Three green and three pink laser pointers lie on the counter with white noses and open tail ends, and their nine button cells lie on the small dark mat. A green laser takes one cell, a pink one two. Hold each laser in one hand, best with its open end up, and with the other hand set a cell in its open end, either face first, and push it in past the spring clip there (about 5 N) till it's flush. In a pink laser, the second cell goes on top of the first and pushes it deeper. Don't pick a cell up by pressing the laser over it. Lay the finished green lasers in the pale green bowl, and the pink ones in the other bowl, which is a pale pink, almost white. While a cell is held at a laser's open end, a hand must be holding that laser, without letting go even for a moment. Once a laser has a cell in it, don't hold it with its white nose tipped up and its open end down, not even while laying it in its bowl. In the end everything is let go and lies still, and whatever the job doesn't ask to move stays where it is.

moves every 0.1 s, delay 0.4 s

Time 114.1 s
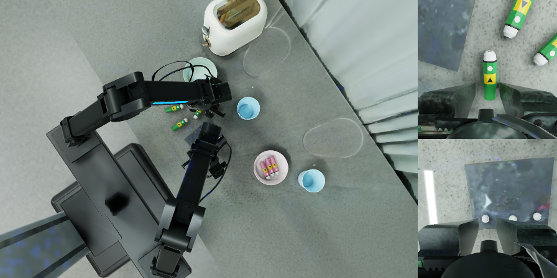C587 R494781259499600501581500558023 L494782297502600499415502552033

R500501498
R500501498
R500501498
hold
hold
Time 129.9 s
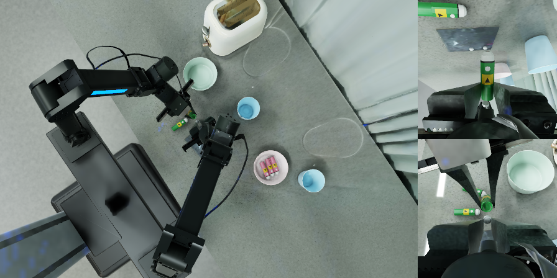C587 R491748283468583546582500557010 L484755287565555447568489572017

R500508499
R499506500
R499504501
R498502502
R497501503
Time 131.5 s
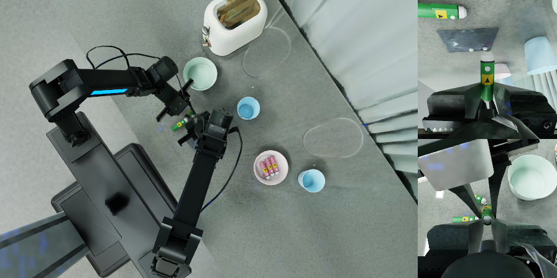C587 R487750287468583546582500557010 L484755288565555448568489573017

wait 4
R501498497500499501514
R503496495500499501506
R504494495503499503500
R507493496507500504500
R506494498511501507500
R505494500514501508500 L500502503
R505494501515501508500 L500502503
R505493502514501508500 L500502503
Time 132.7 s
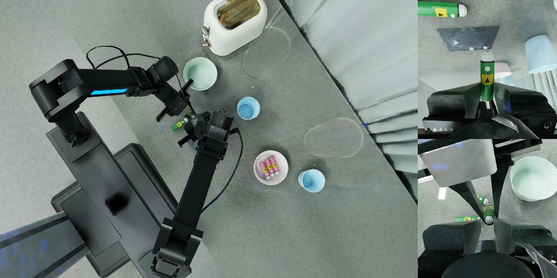C587 R487750286464580548581502558016 L484754287565554446568489572018

R505493502509501505500 L500502502
R505494501504501501500 L500502502
R506496501 L499502502
R506497500 L499502501
R506497500
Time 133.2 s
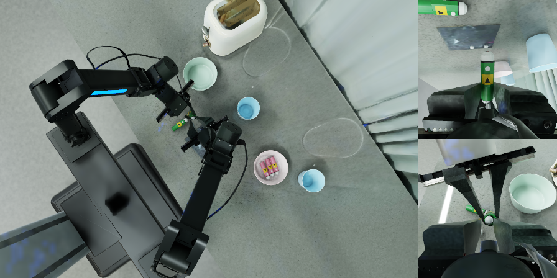C587 R487749285455564562581501558016 L484754287565554446569489572018

R506497500
R506498500
R504499500
R503500500
hold
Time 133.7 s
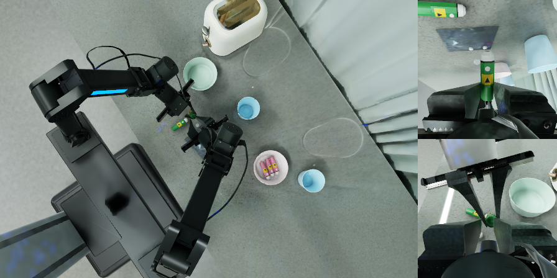C587 R487748286455563563581501558016 L484755287565555447568489572018

hold
hold
hold
R506500492498500499511
R511501485496500498511
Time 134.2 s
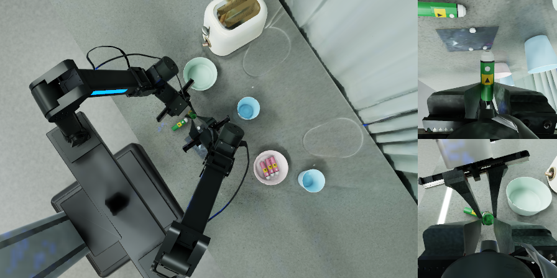C587 R488748286456564563582500557016 L484755287565555447568489572018

R519515471491500494506
R526530461487500491500
R527547457485499491500
R525555459486499491500
R518552466490498494500
R515544474495499496500
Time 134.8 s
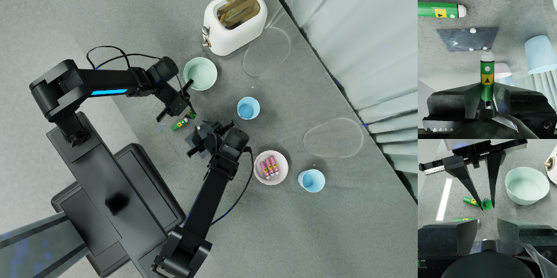C587 R495752277461572557582499557026 L484755287565555447568489572018

R511531484
R507522490
R503510496
R500505497
R498502498
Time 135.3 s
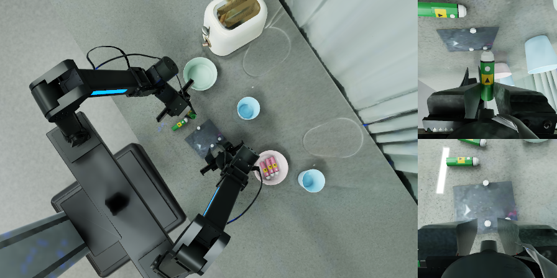C587 R505774262467582546582501557026 L484755287565555447568489572018

R498502498
R498502498
R498502498
R498502498
R498501498
